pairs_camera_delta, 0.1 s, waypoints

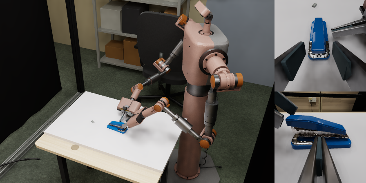R -105 189 1957, -42 76 -49, -89 -26 37, 0. L -71 199 1882, -66 37 66, 45 -51 74, 42. Camera 1294, 0 -83 -56

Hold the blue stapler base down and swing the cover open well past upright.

R: position x=-4 y=+5 z=+2 rotation rx=-0.4 ry=+0.9 rz=+0.4 | L: position x=-5 y=+4 z=+4 rotation rx=+0.1 ry=+0.0 rz=-0.2 grip=-2
